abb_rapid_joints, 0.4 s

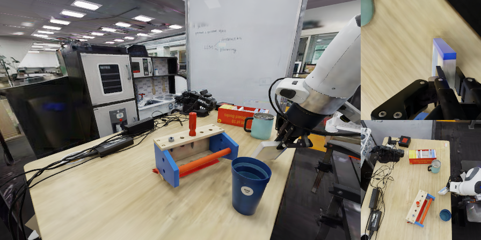R joints 102 28 -75 -168 -33 184 19, 341 73 99, 29 -31 -90, -61 67 -43, 18. Camera 313 604 342, 60 -72 -34, -77 -64 -1
MoveAbsJ [101.9,28.0,-75.2,-168.4,-32.5,183.6,19.5], vmax, fine, tool0;
g_MoveTo 17.7;

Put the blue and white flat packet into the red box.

MoveAbsJ [79.3,-13.9,-79.5,-162.7,-58.3,150.3,7.0], vmax, fine, tool0;
g_MoveTo 0.0;
